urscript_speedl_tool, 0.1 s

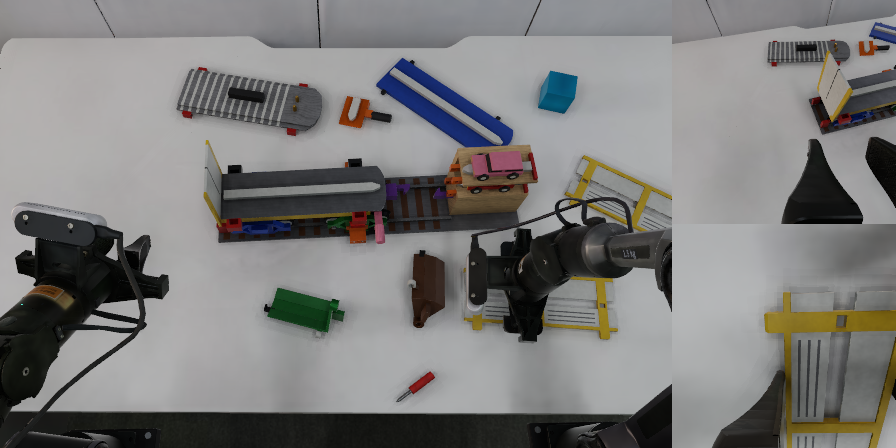R 266 830 222, 0 100 3, 7 -3 100, 85. L -258 611 229, 14 64 75, 98 0 -18, 39. Camera 845, -1 92 38, 100 1 0

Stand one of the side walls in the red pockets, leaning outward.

speedl(in_tool([0.008, 0.012, -0.084, -0.02, 0.02, 0.15]), a=5) # right
rq_move(144) # right
speedl(in_tool([0.000, 0.000, 0.000, 0.00, 0.00, 0.00]), a=5) # left
rq_move(154) # left
